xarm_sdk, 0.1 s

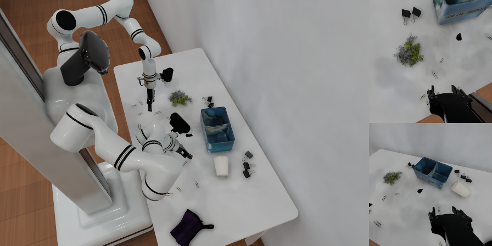R 314 -177 126, 43 17 -89, 37 -93 0, 62. L 254 157 89, -8 -2 -100, -44 -90 5, 62. Camera 129 -678 1088, 20 54 -82, 94 -34 0
right.set_servo_cartesian([313.9, -177.2, 126.2, 179.9, -27.6, 21.9])
right.set_gripper_position(850)
left.set_servo_cartesian([254.5, 157.3, 89.0, 177.2, 3.6, -26.3])
left.set_gripper_position(850)

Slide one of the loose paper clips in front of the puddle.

right.set_servo_cartesian([313.9, -177.1, 126.2, 180.0, -27.5, 21.8])
left.set_servo_cartesian([270.1, 135.8, 80.2, 176.3, 2.9, -35.8])
